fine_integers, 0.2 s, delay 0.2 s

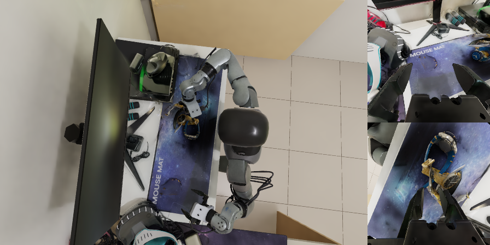R 207 -106 87, -17 30 -94, 86 50 0, 29. L 153 289 166, 78 -27 -57, -32 -95 1, 82. Camera 198 135 1058, 3 -18 -98, -99 -17 0
20730,-10618,8711,-14098,-24516,-2507,2850,15318,28895,16616,26142,-4170,13747,8180

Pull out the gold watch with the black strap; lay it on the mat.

20460,-10546,7562,-14098,-24523,-2350,2808,15317,28898,16619,26145,-4172,13748,8180
